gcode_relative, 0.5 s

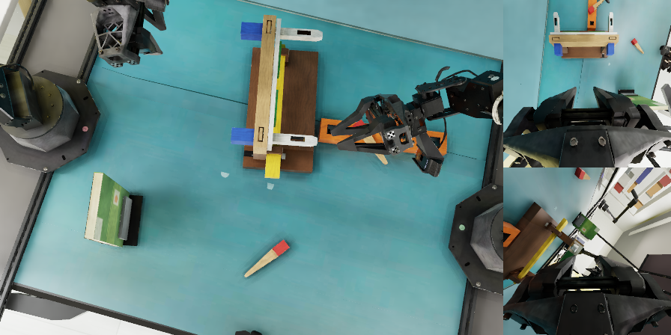R 69 -105 173, -55 81 -21, -62 -22 75, 53. L 119 214 283, 8 -44 -89, -98 -17 0, 37. Camera -206 -21 979, 23 6 -97, 26 -97 0

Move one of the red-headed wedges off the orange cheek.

T1 G91 G1 X-10.4 Y-12.5 Z-9.4 A2.3 B-16.4 C12.1 S53.7
T2 G91 G1 X0.0 Y0.0 Z0.0 A0.0 B0.0 C0.0 S38.0
